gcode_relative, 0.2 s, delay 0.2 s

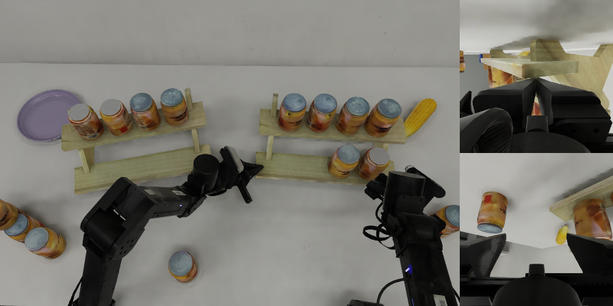R 263 -414 140, 46 -50 -73, 73 69 -1, 87. L 389 -81 52, 42 -87 -26, 90 43 1, 0. Camera -10 -17 892, 47 2 -88, 2 -100 -1

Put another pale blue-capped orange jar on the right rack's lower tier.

T1 G91 G1 X-17.8 Y-37.6 Z-8.1 A0.0 B0.1 C-0.3 S88.2
T2 G91 G1 X-0.4 Y0.3 Z0.0 A-0.1 B0.0 C0.2 S0.0
